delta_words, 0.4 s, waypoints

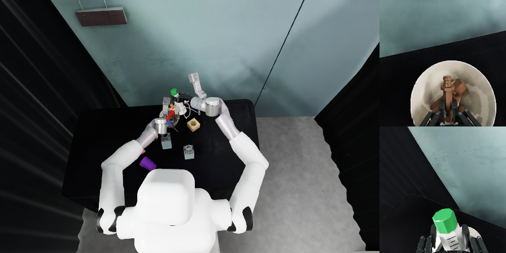R -68 964 725, -69 44 58, 72 33 61, 43. L -132 1234 746, 7 76 64, 99 1 -12, 14. Camera 1296, 1 87 49, 100 -1 0

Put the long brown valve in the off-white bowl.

R right 14 down 2 away 6 tipaway 4 ccw 6 tipright 3 close 43 L down 2 near 2 tipaway 0 close 14
